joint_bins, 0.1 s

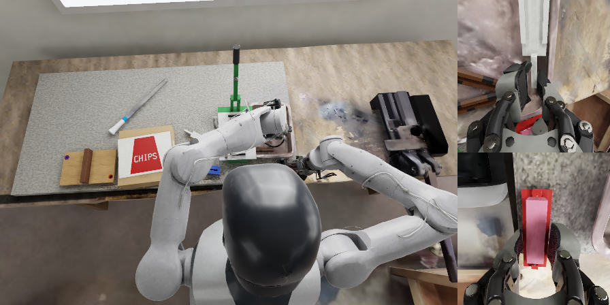R joints -127 22 129 -124 -6 -39 51, 315 -211 21, 1 34 -94, 100 0 1, 33. L joints 151 101 -151 -61 -88 36 -24, 478 -191 57, 23 -41 -88, -5 -91 41, 7. Camera 57 57 1015, 34 -1 -94, -6 -100 -1

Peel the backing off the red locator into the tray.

128 128 128 128 128 128 128 46 131 129 129 128 128 127 131 0
